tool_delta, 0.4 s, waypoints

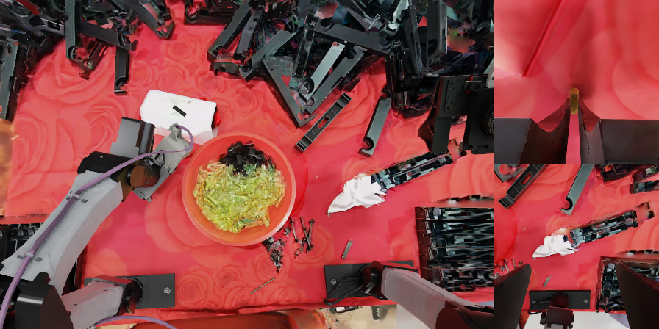R 317 467 143, -1 86 51, 100 -3 6, 87. L -227 765 84, 11 99 11, 74 0 -68, 8. Camera 784, 0 98 18, 100 0 0

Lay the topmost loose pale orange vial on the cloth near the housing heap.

R500500500500500500500 L498496498501501498519
